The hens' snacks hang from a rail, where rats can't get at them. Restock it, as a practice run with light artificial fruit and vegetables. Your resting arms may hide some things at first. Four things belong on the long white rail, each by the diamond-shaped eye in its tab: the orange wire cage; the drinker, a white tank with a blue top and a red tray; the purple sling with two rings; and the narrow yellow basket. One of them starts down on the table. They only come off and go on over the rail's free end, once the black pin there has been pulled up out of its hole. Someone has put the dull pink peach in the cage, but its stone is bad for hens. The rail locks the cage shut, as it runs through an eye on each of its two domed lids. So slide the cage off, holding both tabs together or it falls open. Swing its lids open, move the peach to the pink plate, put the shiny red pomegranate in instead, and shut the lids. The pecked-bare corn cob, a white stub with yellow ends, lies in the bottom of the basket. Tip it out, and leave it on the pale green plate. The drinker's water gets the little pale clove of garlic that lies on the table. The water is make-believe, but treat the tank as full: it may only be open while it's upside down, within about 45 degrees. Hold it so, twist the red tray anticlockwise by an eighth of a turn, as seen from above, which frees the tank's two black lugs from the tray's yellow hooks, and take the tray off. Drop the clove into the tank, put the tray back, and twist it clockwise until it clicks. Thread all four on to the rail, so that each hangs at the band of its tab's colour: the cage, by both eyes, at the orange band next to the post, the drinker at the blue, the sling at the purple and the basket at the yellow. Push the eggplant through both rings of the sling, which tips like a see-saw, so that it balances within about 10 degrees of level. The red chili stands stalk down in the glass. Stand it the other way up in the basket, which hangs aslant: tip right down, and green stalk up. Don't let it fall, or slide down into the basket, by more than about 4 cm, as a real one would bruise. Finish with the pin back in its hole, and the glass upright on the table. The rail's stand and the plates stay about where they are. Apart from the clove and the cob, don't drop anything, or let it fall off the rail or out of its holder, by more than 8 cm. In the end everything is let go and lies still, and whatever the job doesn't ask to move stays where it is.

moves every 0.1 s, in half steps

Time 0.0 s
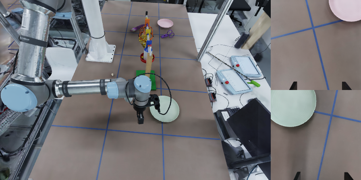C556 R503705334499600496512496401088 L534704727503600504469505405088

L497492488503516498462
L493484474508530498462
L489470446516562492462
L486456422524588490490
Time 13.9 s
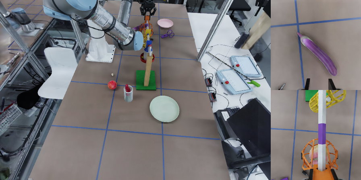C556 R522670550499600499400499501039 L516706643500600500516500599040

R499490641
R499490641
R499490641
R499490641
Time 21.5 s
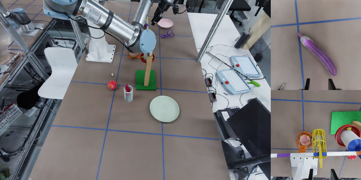C556 R528650497456590500497499400040 L516706643500600500516500599040

R511502496505494509500
R506500499
hold
hold
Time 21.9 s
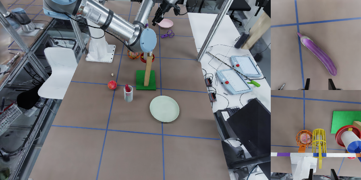C556 R529650497453588501499500400040 L516706643500600500516500599040

hold
hold
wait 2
R488522500
R478544502
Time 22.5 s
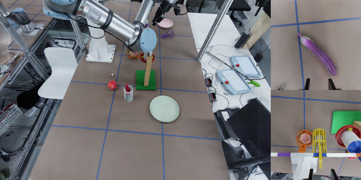C556 R529650497453588501499500400040 L516706643500600500516500599040

R465572500
R453592500
R455588499
R458578500
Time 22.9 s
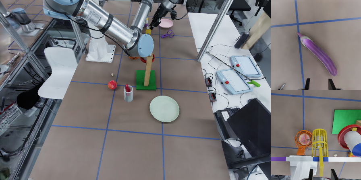C556 R525659497453589501499500400040 L516706643500600500516500599040

R465564500
R472552500
R479536501498498501460
R486524499498498501460
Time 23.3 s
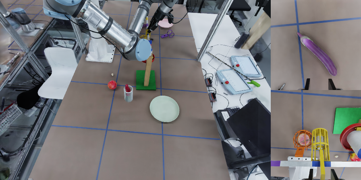C556 R522665497453588501499500400040 L516706643500600500516500599040

R490516499498498501460
R495510499
R496508498501500502473
R497506499501500502489
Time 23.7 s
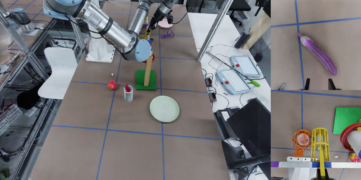C556 R521666497453588500500500400009 L516706643500600500516500599040

R497506499501500502491
R497506499501500502491
R499504498498500501491
R498504497
R498504497
R498504497
R499504498
R499504498
R499504498
R499504498
R500496500
R502490499
R501490525
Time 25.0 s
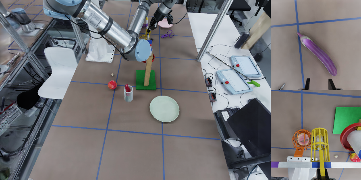C556 R521666497453588500500500400009 L516706643500600500516500599040

R501490553
R501492586
R502494611
R499496627
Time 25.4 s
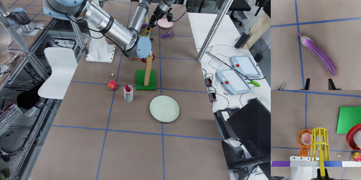C556 R521665506453588500500499400009 L516706643500600500516500599040

R500496635
R500496640
R500496643
R500496643
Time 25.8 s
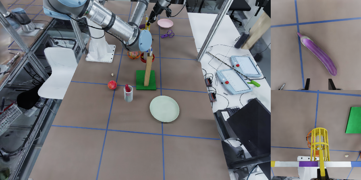C556 R521665522453588500500499400009 L516706643500600500516500599040

R500496643
R500498643
R498498644
R498498644
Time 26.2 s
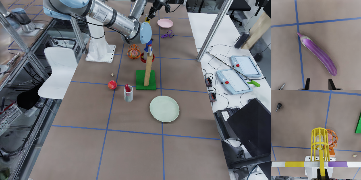C556 R521665537453588500500499400009 L516706643500600500516500599040

R497496642
R497496642
R499496641
R500496643
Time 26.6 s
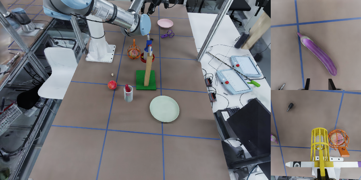C556 R521665554453588499500499400009 L516706643500600500516500599040

R500496643
R498496644
R497496642
R535486619500500481491
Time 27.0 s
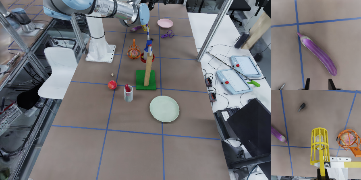C556 R521666573453588499500499400009 L516706643500600500516500599040

R571478598502498464491
R618466564502498441491
R654458538501496425491
R655452479502498429491
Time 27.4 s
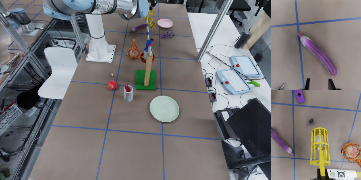C556 R533663581472596499501499400009 L516706643500600500516500599040

R649446426501498436491
R624446365503500454491
R598454317500500469491
R575458287500500481491
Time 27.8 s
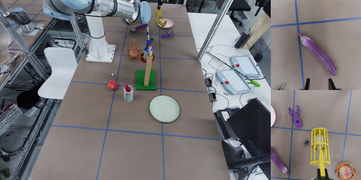C556 R547658572492600500501500400009 L516706643500600500516500599040

R557460269500500488491
R542466260500500493491
R532470254500500493491
R521474252
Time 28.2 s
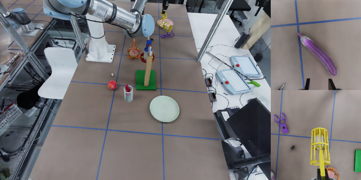C556 R554653541497600500501500400009 L516706643500600500516500599040

R511476251
R505478249500500496491
R501480250
R501484250500500496491
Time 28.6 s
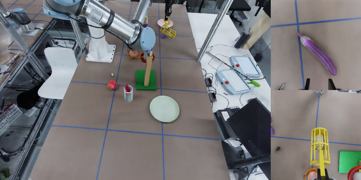C556 R556651511499600500501500400009 L516706643500600500516500599040

R499488251501500495491
R497496252500500493491
R496502250500500493491
R496504311
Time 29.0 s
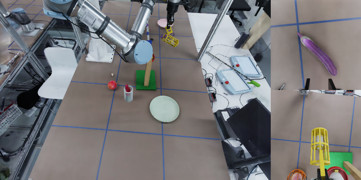C556 R556650485501600500502500400009 L516706643500600500516500599040

R497502371
R498500427
R501498462
R500498481
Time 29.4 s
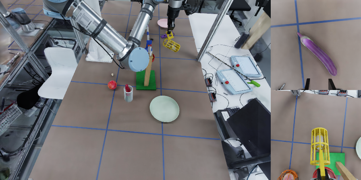C556 R555651469503600500502500400009 L516706643500600500516500599040

R501498490
R501498495
hold
hold
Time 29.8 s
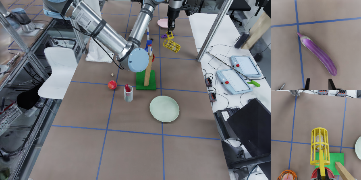C556 R555651468503600500502500400009 L516706643500600500516500599040

hold
R499510444
R498518384
R496528330501500497491
